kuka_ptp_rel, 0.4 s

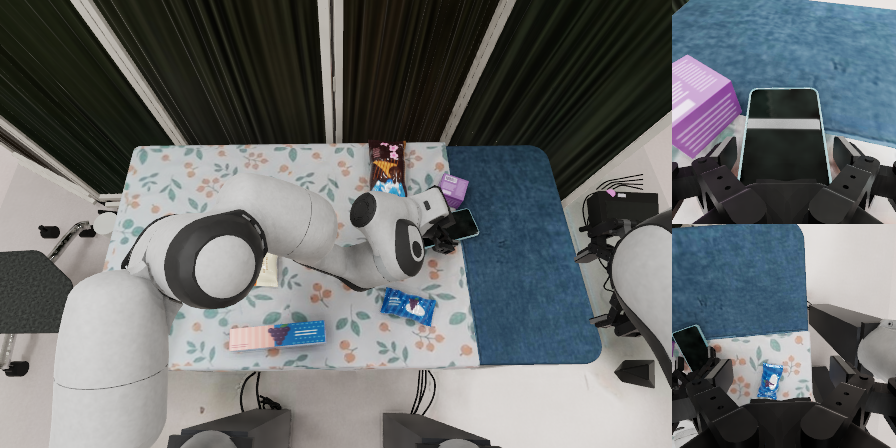R joints -8 -41 -13 -149 -7 106 31, 303 -373 336, -3 3 -100, -100 2 3, 85. L joints -1 65 -48 -104 -21 190 36, 538 -274 17, 21 -70 -69, -96 -28 -1, 85. Camera 164 -9 867, 40 2 -92, 3 -100 -1

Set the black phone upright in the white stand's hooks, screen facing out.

L: PTP_REL {A1 0.09, A2 0.03, A3 -0.06, A4 -0.13, A5 0.16, A6 0.08, A7 -0.12}
L: GRIP(85.0)
